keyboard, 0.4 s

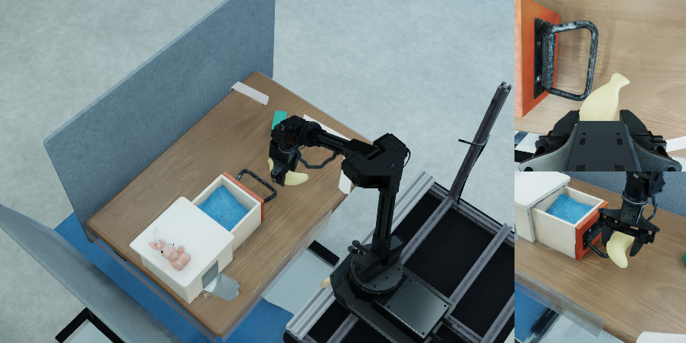R 60 1152 768, -3 100 -6, 52 7 85, 44. Camera 1238, 0 83 56, 100 0 0

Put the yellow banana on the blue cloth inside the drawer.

> a73 r29 s56 k2 q20 j3 x44
